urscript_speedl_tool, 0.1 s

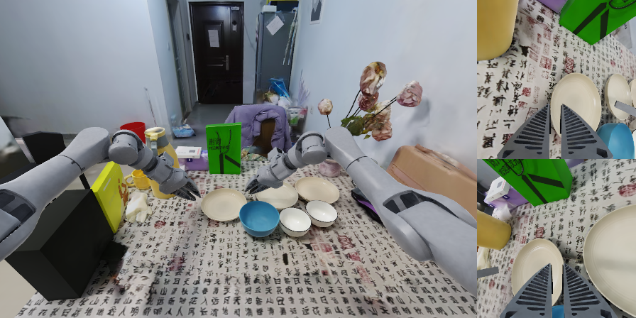R 48 519 628, -52 78 35, 85 50 14, 19. L -171 524 595, 44 84 33, 85 -50 14, 19. Base. Camera 604, 0 51 86, 100 0 0

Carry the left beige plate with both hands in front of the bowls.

speedl(in_tool([-0.094, 0.025, 0.082, -0.03, -0.12, -0.01]), a=5) # right
rq_move(216) # right
speedl(in_tool([-0.090, -0.023, 0.090, -0.01, -0.16, 0.02]), a=5) # left
rq_move(214) # left
set_base([0.000, 0.000, 0.00])
